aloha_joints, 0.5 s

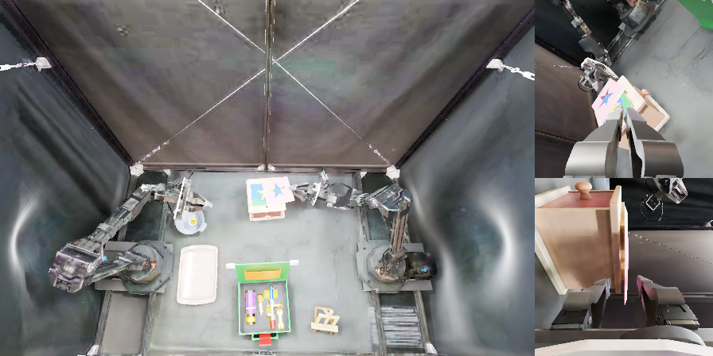R joints -57 24 47 138 75 -78, 291 -107 116, 29 96 0, 0 0 100, 33. L joints 73 -24 51 -80 69 -17, 172 203 244, -4 -94 -34, -64 28 -72, 0. Camera -204 20 1248, 43 -2 -90, 0 -100 2
[1.280, -0.420, 0.893, -1.388, 1.196, -0.294, 0.00, -0.994, 0.411, 0.816, 2.405, 1.317, -1.353, 0.53]

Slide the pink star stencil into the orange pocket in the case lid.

[1.280, -0.420, 0.893, -1.388, 1.196, -0.294, 0.00, -0.983, 0.417, 0.787, 2.416, 1.306, -1.338, 0.53]
